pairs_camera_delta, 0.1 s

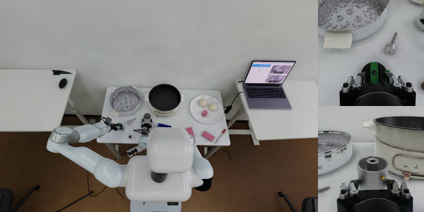R -108 117 1583, 2 -57 82, 100 3 0, 64. L -363 177 1522, 22 5 97, 89 41 -22, 40. Camera 1465, 1 -50 -86

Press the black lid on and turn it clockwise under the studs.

R: position x=+0 y=+0 z=+0 rotation rx=+0.0 ry=+0.0 rz=+0.1 grip=-41 | L: position x=+1 y=+2 z=+10 rotation rx=+0.0 ry=+0.0 rz=+0.1 grip=-40
